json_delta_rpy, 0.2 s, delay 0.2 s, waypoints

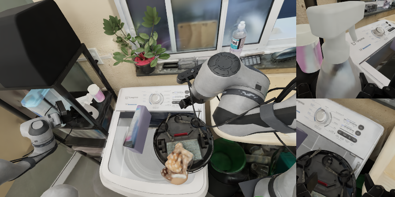R 389 -155 409, 40 8 -91, 19 -98 0, 88. L 634 439 286, 42 -81 -42, -89 -46 1, 76. Camera -18 -19 998, 65 8 -76, -16 -96 -23

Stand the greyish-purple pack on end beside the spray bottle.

{"right": {"position": {"x": 0.8, "y": -0.1, "z": 0.5}, "rotation": {"roll": -0.4, "pitch": 0.3, "yaw": -0.1}}, "left": {"position": {"x": 0.7, "y": 1.6, "z": -0.9}, "rotation": {"roll": -0.2, "pitch": -0.6, "yaw": 0.3}, "grip": 1.00}}
